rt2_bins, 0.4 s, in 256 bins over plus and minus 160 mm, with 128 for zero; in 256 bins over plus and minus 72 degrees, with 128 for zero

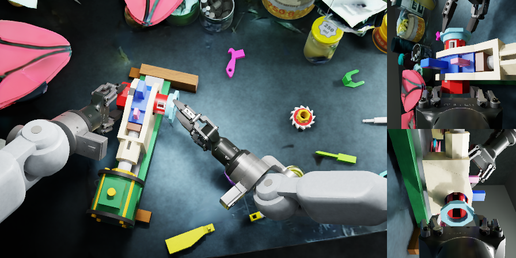R 510 -28 120, 83 55 0, 1 0 100, 68. L 561 81 126, 50 -53 -69, -64 32 -70, 56. Camera 91 33 1278, 30 -7 -95, -23 -97 0

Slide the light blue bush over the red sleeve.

0 135 142 128 128 128 128 189 128 128 128 128 128 128 217
